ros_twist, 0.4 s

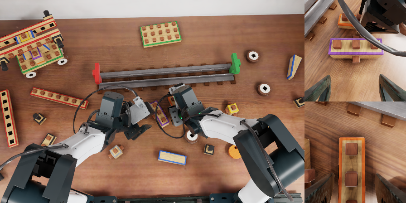R 333 -70 14, 47 18 -86, 36 -93 0, 57. L 287 59 54, 33 -61 -72, -88 -48 0, 67. Camera 31 29 898, 35 0 -94, -3 -100 -1

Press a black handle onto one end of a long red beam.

right_twist: {linear: {x: -0.037, y: -0.017, z: 0.060}, angular: {x: 0.00, y: 0.01, z: 0.00}}
right_gripper: {position: 0.057}
left_twist: {linear: {x: 0.043, y: 0.125, z: 0.011}, angular: {x: 0.08, y: 0.37, z: 0.69}}
left_gripper: {position: 0.067}
